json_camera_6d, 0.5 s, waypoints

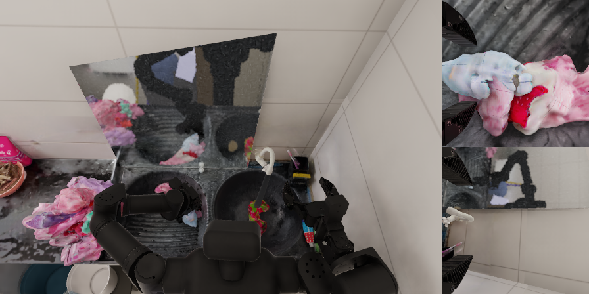R 260 103 865, -13 -66 74, 99 -11 8, 105. L -162 340 1351, -11 58 81, 74 -49 45, 87. Camera 1264, 2 -53 -85
{"right": {"position": [0.260, 0.103, 0.865], "rotation": [-0.027, -0.744, -0.667, 0.991, -0.110, 0.082], "gripper": 0.105}, "left": {"position": [-0.162, 0.340, 1.351], "rotation": [-0.660, -0.649, 0.379, 0.744, -0.491, 0.453], "gripper": 0.087}}

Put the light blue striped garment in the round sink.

{"right": {"position": [0.260, 0.103, 0.865], "rotation": [-0.027, -0.744, -0.667, 0.991, -0.110, 0.082], "gripper": 0.105}, "left": {"position": [-0.162, 0.352, 1.365], "rotation": [-0.657, -0.650, 0.382, 0.746, -0.489, 0.451], "gripper": 0.087}}
